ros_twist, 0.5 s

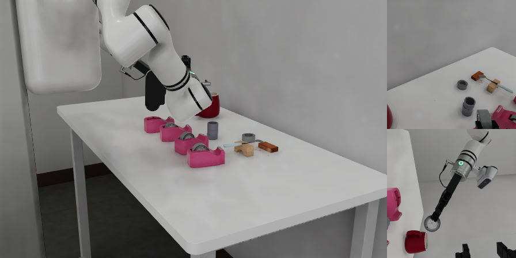R 329 -45 240, 37 93 4, 3 -5 100, 47. L 352 106 159, 61 -58 -54, -61 -78 14, 18. Camera -184 -1149 440, 42 86 -29, 90 -44 0

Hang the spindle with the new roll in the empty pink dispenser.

right_twist: {linear: {x: 0.001, y: -0.001, z: -0.001}, angular: {x: 0.00, y: 0.00, z: 0.00}}
right_gripper: {position: 0.046}
left_twist: {linear: {x: -0.047, y: 0.099, z: -0.076}, angular: {x: 0.58, y: 1.01, z: 0.73}}
left_gripper: {position: 0.000}
